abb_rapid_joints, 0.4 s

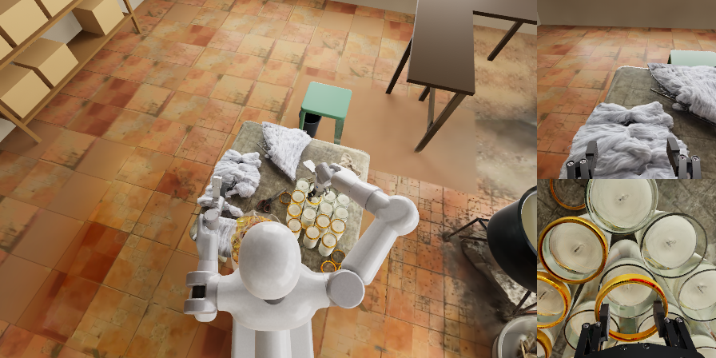R joints 107 38 -130 -83 131 57 -19, 476 -226 201, 8 3 -100, 41 -91 0, 45. L joints 0 9 1 -102 -9 26 -7, 567 216 242, 96 -15 -24, -15 -99 2, 71. Camera -113 5 1454, 49 0 -87, -2 -100 -1
T_ROB_R: MoveAbsJ [107.3,38.0,-129.7,-83.4,130.8,56.7,-19.4], vmax, fine, tool0;
T_ROB_R: g_MoveTo 44.6;
T_ROB_L: MoveAbsJ [-0.5,9.4,1.0,-101.9,-9.5,26.0,-6.5], vmax, fine, tool0;
T_ROB_L: g_MoveTo 70.6;

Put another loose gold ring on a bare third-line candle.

T_ROB_R: MoveAbsJ [105.4,37.2,-129.8,-82.4,129.8,55.6,-18.5], vmax, fine, tool0;
T_ROB_R: g_MoveTo 54.7;
